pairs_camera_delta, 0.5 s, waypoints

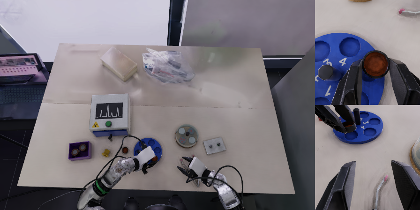R 105 250 905, -76 -27 59, 56 -74 38, 42. L -15 240 934, 68 -1 73, 50 74 -46, 29. Camera 985, 0 -43 -90

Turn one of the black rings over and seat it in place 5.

R: position x=+0 y=+0 z=+0 rotation rx=+0.1 ry=-0.1 rz=-0.1 grip=+1 | L: position x=-2 y=-1 z=+8 rotation rx=+3.7 ry=-3.6 rz=+0.7 grip=-29
